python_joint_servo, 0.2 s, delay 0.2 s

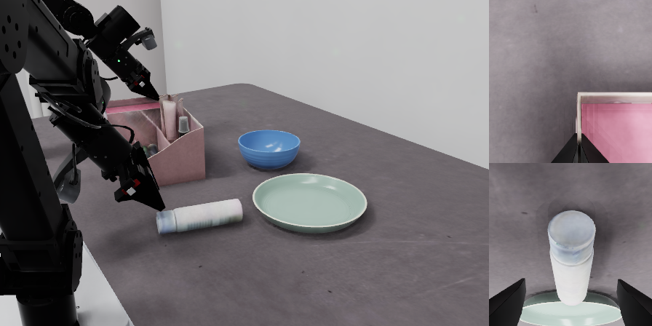R joints 58 71 38 -46 35 -109, 199 -175 72, 56 -16 -81, 29 96 1, 61. L joints -12 86 54 -18 1 0, 383 223 111, 63 -13 -77, -21 -98 0, 2. Camera -55 -793 415, 52 75 -40, 82 -57 0
right.servo_j([1.012, 1.232, 0.669, -0.800, 0.613, -1.904])
right.gripper.move(0.061)
left.servo_j([-0.217, 1.493, 0.934, -0.317, 0.009, 0.004])
left.gripper.move(0.002)

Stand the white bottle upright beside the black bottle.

right.servo_j([0.938, 1.273, 0.620, -0.667, 0.593, -1.991])
left.gripper.move(0.000)
